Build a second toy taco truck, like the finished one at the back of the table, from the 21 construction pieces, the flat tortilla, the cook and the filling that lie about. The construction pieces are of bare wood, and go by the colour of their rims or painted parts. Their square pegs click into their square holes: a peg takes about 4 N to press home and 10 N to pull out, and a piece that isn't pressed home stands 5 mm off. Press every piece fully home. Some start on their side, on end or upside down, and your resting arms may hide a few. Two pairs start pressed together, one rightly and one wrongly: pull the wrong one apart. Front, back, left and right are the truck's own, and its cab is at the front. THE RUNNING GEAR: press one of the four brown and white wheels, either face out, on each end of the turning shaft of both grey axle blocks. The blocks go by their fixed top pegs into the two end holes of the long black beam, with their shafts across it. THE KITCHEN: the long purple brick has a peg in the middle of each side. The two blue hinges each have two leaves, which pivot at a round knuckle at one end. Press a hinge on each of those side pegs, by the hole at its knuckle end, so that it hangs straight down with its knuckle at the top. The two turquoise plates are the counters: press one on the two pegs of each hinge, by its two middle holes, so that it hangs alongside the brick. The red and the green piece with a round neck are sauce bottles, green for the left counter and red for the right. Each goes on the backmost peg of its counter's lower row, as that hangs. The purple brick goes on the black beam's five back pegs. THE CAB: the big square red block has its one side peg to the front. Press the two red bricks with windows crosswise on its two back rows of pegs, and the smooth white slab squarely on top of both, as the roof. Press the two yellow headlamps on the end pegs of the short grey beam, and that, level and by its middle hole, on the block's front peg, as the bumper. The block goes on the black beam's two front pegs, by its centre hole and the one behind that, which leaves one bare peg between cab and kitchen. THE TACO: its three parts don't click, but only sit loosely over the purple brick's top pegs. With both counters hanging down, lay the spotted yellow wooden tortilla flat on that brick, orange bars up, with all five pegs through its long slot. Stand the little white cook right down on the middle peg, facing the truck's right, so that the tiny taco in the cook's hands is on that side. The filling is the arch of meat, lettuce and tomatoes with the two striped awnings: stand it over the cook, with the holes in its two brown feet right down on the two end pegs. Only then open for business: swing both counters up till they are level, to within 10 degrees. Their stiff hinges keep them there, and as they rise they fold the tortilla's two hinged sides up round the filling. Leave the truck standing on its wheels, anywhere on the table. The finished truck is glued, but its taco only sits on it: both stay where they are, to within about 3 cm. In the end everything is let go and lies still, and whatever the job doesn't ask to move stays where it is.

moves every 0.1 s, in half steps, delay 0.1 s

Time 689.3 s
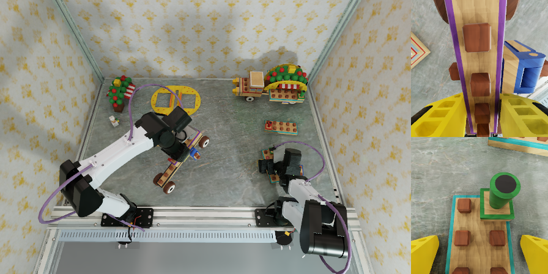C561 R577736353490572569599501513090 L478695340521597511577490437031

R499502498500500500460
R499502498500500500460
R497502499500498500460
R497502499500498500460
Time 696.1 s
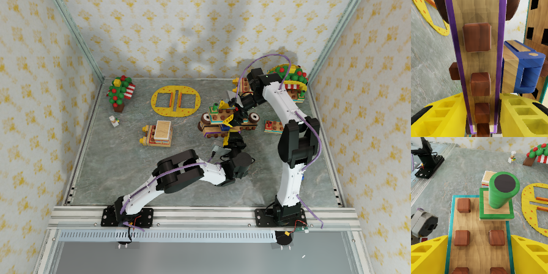C561 R518686378417553485482500598063 L529708373483499599526404504031

R502480488
R502488495
R503494501
R502496504
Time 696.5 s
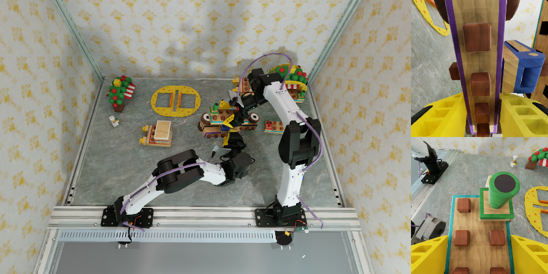C561 R518684376416551483482503598063 L528708373483499599526404504031

R502498504
R502502504
R502502504
R502502504
hold
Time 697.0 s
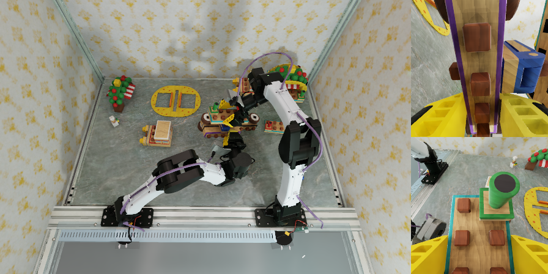C561 R518683376416551483482502598063 L529708373484499599527404504031

hold
R501504502
R501504502
R501504502
R500504500 L503492501498500496490
R500504500 L505486502497502493490
R501504502 L507476501498502490490
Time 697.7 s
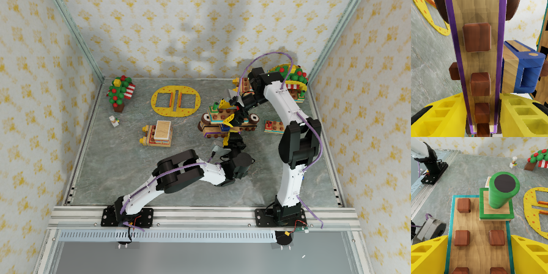C561 R518683376416551483482502598063 L529709373484500599528404505031

R501504502 L510460502500502489490
R501504502 L507450501503500486490
L505444502504498483490
R500504500 L503444503506496482490
